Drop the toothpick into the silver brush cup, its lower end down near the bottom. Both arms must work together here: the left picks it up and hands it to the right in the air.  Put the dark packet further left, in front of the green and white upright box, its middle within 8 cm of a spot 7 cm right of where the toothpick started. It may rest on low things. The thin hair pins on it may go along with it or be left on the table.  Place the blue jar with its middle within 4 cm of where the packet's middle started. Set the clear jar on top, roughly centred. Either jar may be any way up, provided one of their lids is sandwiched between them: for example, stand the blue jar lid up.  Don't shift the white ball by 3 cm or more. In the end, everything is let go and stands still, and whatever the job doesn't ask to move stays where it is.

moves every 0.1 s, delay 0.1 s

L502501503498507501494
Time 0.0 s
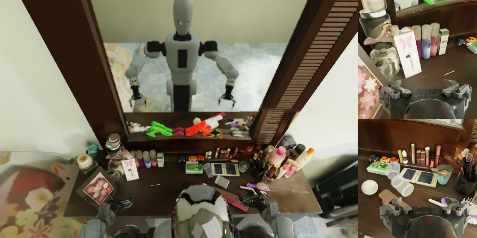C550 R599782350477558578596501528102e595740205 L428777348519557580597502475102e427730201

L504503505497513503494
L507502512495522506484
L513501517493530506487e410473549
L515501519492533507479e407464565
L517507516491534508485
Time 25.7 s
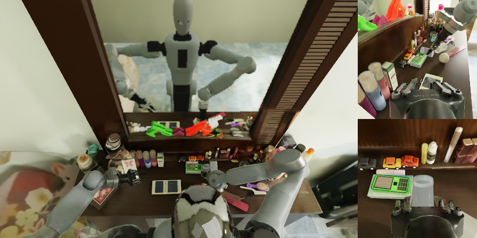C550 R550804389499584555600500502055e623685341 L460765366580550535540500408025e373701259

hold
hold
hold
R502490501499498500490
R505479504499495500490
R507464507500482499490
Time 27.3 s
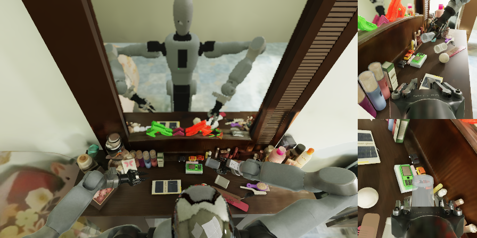C550 R558780392450572549528460587055e645666309 L460765366580550535540500408025e373701259

R522491509525460481490
R517492505526462477490e500491493
R518496503528466474490e501492492
R515499501529470472490
R515504498530473470490
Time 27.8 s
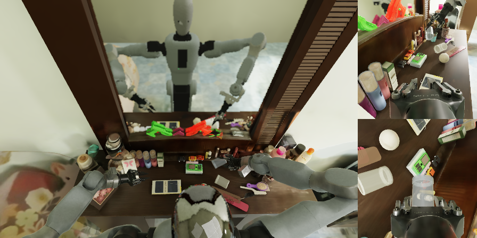C550 R568777395450574545446432550055e644661306 L460765366580550535540500408025e373701259

R514506499532476469490
R516508501533479468490e489493514
R515506503530482470490e486496521
R516506504527484473490
R513508505522487478490
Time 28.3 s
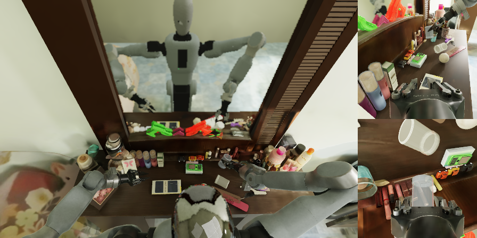C550 R578778398471564571405471487055e640657312 L460765366580550535540500408025e373701259

R511513502517490482490e492517523
R508526502511493488490e504534516
R507538503505498495490
R504539503
R501534502e509539503
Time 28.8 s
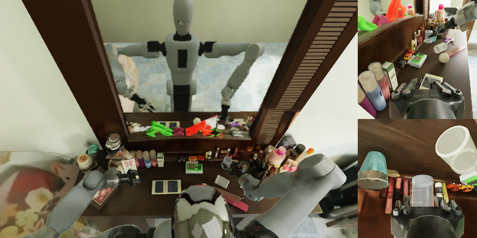C550 R582790399474554580405500470055e636668324 L460765366580550535540500408025e373701259

R501523502e515532492
R505514503
R502505503501501500518
R502500502501501500518e514511485
R501500501500501500515e514510484
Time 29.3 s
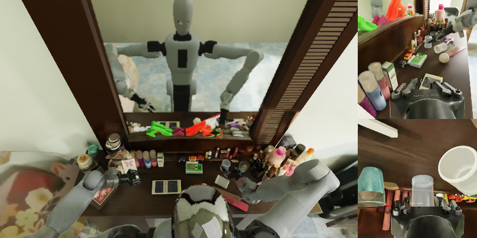C550 R581799399474554580405500469061e639679324 L460765366580550535540500408025e373701259

R504498503500502501505
R501498503
R501498502
R501498502
R502498502
R502498502
R501498502
R501498502
R501498502
R501498502
R501498502
R501498502
R501499501
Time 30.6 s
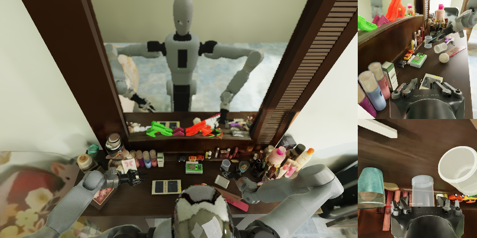C550 R581799400474554580405500470071e642681320 L460765366580550535540500408025e373701259

hold
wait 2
R505491494498501503500
R509482487497503506500
R509477477490509514500e535500433
R505477468484514522500e539509410
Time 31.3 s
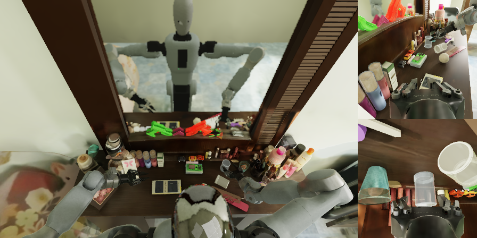C550 R584795396474556578404492474071e646680309 L460765366580550535540500408025e373701259

R502475471479522531500
R498481473474527536500
R496483476474529537500
R496487476473530537500
R496490481472532535500
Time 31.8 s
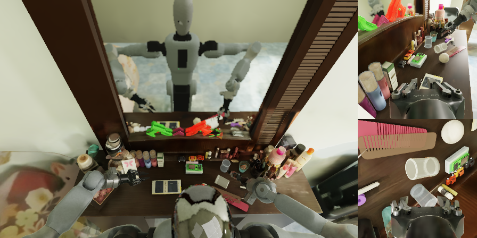C550 R585789378467572562428439533071e656697266 L460765366580550535540500408025e373701259

R497494484471532532500
R499500489470534529500
R501506492468535526500
R499509495468532522500
R499511499469531519500
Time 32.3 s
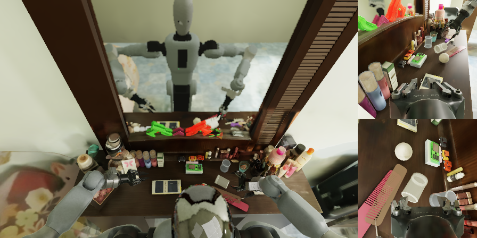C550 R581789369455578543508455589071e653709258 L460765366580550535540500408025e373701259

R500509500474525515500
R500507501480520511500
R497504501486514508500
R495501500491509506500
R498500501496505503500
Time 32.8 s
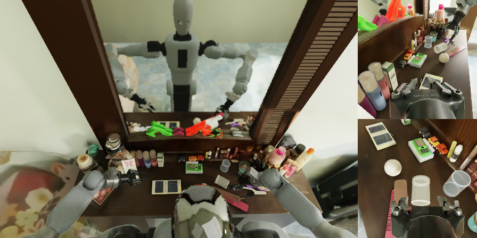C550 R579792368449580531549497587071e654712266 L460765366580550535540500408025e373701259

Re501496503
Re502494503
R502502500
R502501500
R502501500
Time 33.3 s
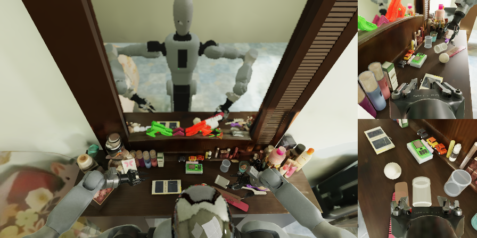C550 R578792368448579531551500586071e653713266 L460765366580550535540500408025e373701259

R502501500
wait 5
R496506503
R492512505
R487517504
R486518505499499501500
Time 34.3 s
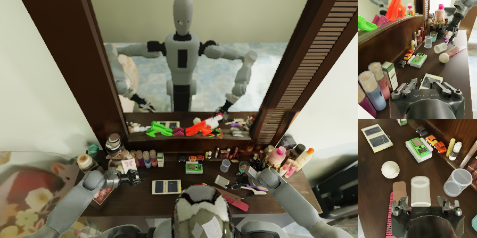C550 R577795370449580531551499586071e652717267 L460765366580550535540500408025e373701259

R486517505e494516512
R487516506e495512511
R490513505
R491511503
R495506502500500500460
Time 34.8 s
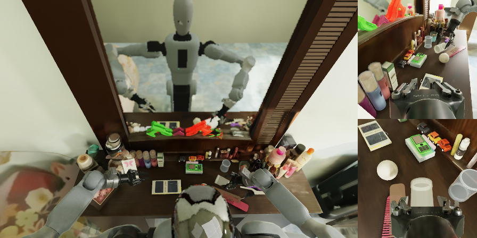C550 R572803373448580530551500586071e650724272 L460765366580550535540500408025e373701259

R497503500500500500460
R499501501500500500460e502494504
R499501500500500500460e502494503
R501501499500500499460
R500501499500500500460
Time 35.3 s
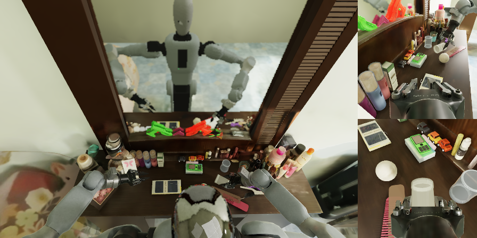C550 R571804373448580531551500586054e650725273 L460765366580550535540500408025e373701259

hold
hold
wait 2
R501491500501497499490
R503482501503494499490
R503472502512482497490
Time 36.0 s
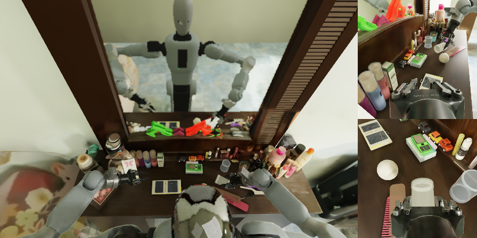C550 R572802373447580530548500587054e651722273 L460765366580550535540500408025e373701259

R503469501519472495490
R506472498527466491490
R509476496533462487490
R509478494534462483490
R508478497535462482490
